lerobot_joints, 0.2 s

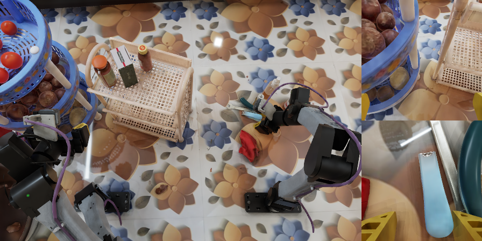R joints -13 102 51 -32 -34 -73, 316 -287 21, 23 53 -82, 89 -45 -4, 48. L joints 39 40 64 -66 33 24, 194 353 305, 83 -3 -56, -2 -100 3, 93. Camera -26 23 987, 33 0 -94, 0 -100 0
{"right_j1.pos": -12.8, "right_j2.pos": 101.6, "right_j3.pos": 51.2, "right_j4.pos": -32.1, "right_j5.pos": -34.4, "right_j6.pos": -73.3, "right_grip.pos": 52, "left_j1.pos": 39.1, "left_j2.pos": 40.5, "left_j3.pos": 64.2, "left_j4.pos": -65.5, "left_j5.pos": 33.0, "left_j6.pos": 24.4, "left_grip.pos": 100}

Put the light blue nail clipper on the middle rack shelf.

{"right_j1.pos": -12.8, "right_j2.pos": 101.5, "right_j3.pos": 51.5, "right_j4.pos": -30.8, "right_j5.pos": -33.1, "right_j6.pos": -72.3, "right_grip.pos": 52, "left_j1.pos": 39.1, "left_j2.pos": 40.5, "left_j3.pos": 64.2, "left_j4.pos": -65.5, "left_j5.pos": 33.0, "left_j6.pos": 24.4, "left_grip.pos": 100}
